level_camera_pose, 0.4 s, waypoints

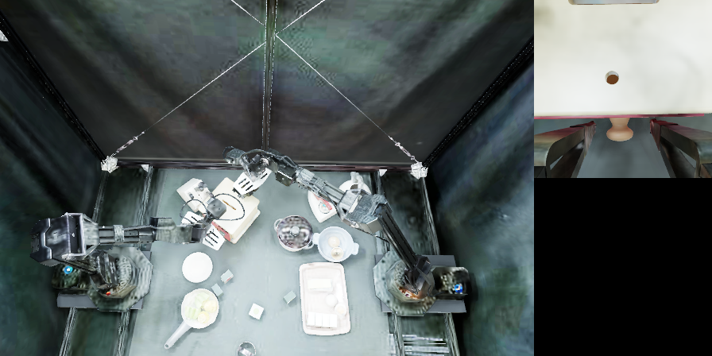R -53 1108 472, -39 91 -14, -61 -37 -70, 0. L -149 1171 369, 28 89 35, 79 0 -62, 51. Camera 1232, 2 90 44, 100 -2 0
R487777368461591486439463430000 L463793342528589535579500438051

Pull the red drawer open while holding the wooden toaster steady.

R487781368464592485438464430000 L463793343527590535579500439000
